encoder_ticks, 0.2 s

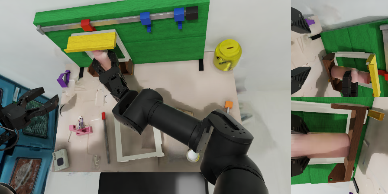R joints -35 -17 70 -79 135 -4 32, 556 127 167, 84 48 -26, -50 87 0, 43. L joints 3 96 -53 -116 68 -23 10, 399 323 180, 75 -35 -56, -42 -91 0, 75. Camera 150 -205 829, 32 21 -93, 3 -98 -21
1650,1860,2842,1145,3587,2001,2414,43,2079,3137,1444,730,2817,1786,2159,75

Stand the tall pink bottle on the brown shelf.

1639,1862,2856,1162,3576,2017,2412,0,2079,3137,1444,730,2817,1786,2159,76
